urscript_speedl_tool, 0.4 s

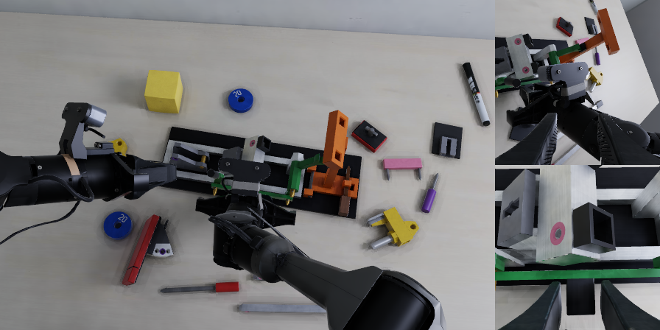R 4 902 333, 10 82 56, 99 -1 -17, 29. L -120 672 289, 79 54 29, 61 -68 -40, 31. Camera 951, 0 91 41, 100 0 0

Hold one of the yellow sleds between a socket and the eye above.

speedl(in_tool([0.006, 0.017, -0.075, -0.01, -0.01, 0.06]), a=5) # right
rq_move(182) # right
speedl(in_tool([0.000, 0.000, 0.000, 0.00, 0.00, 0.00]), a=5) # left
rq_move(174) # left
